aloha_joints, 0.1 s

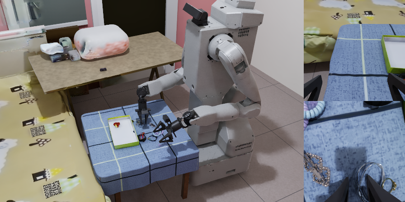R joints 0 -17 24 105 49 -37 80, 435 -34 19, 7 42 -91, 99 -17 0, 24. L joints -31 4 3 -126 5 27 -1, 440 253 135, 93 2 -38, 2 -100 0, 89. Camera 916 1507 1299, -27 -78 -56, -94 33 0
[-0.549, 0.066, 0.050, -2.206, 0.089, 0.475, -0.009, 0.99, 0.005, -0.291, 0.418, 1.840, 0.863, -0.648, 1.402, 0.27]

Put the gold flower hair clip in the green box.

[-0.552, 0.067, 0.052, -2.203, 0.090, 0.469, -0.008, 0.99, 0.006, -0.283, 0.418, 1.822, 0.858, -0.635, 1.391, 0.26]
